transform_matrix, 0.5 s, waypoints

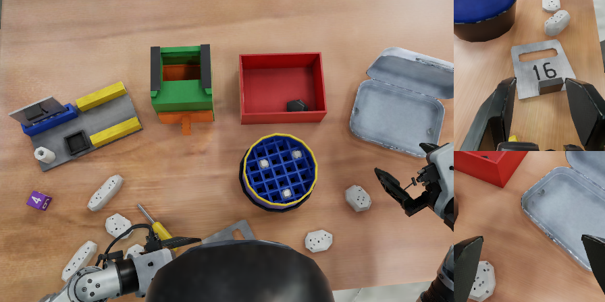R 239 -270 92, 72 34 -60, 42 -91 -2, 82. L 105 63 48, 19 -87 -46, -98 -20 -4, 42. Camera 113 16 689, 25 -1 -97, -4 -100 0
right matrix: 0.549 0.417 0.724 0.239 0.237 -0.909 0.344 -0.270 0.801 -0.017 -0.598 0.092; gripper: 0.082
left matrix: 0.062 -0.979 0.193 0.105 -0.459 -0.200 -0.866 0.063 0.886 -0.035 -0.462 0.048; gripper: 0.042

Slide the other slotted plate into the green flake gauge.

right matrix: 0.549 0.417 0.724 0.239 0.237 -0.909 0.344 -0.270 0.802 -0.017 -0.598 0.092
left matrix: 0.200 -0.914 0.354 0.091 -0.379 -0.405 -0.832 0.061 0.903 0.032 -0.427 0.039
